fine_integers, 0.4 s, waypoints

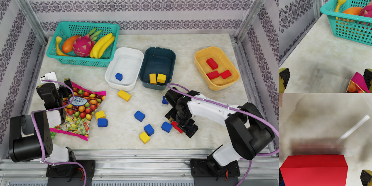R 180 -172 26, -2 -1 -100, -71 -70 3, 91. L 368 409 108, 88 32 -36, 32 -95 -4, 93. Camera -167 2 953, 49 1 -87, 0 -100 -1
18015,-17224,2586,28796,-12000,-232,9065,36787,40913,10842,-23990,-3660,-16281,9300

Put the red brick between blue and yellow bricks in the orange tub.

18514,-16921,2312,28990,-11804,-78,9188,36828,40913,10938,-24004,-3704,-16258,9300
